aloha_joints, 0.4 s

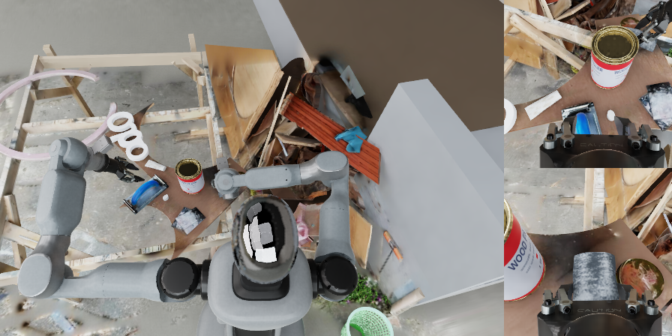R joints -148 -81 110 99 145 -5 75, 485 130 30, 49 10 -86, 21 -98 1, 64. L joints 143 1 -128 -88 -27 34 86, 430 446 180, 27 -42 -87, -84 -54 0, 56. Camera -187 41 1190, 54 -3 -84, -1 -100 2
[2.492, 0.016, -2.242, -1.528, -0.473, 0.589, 1.498, 0.56, -2.591, -1.413, 1.921, 1.736, 2.534, -0.088, 1.302, 0.64]

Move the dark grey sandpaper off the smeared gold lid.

[2.492, 0.016, -2.242, -1.528, -0.473, 0.589, 1.498, 0.57, -2.595, -1.475, 1.865, 1.735, 2.533, -0.013, 1.282, 0.58]
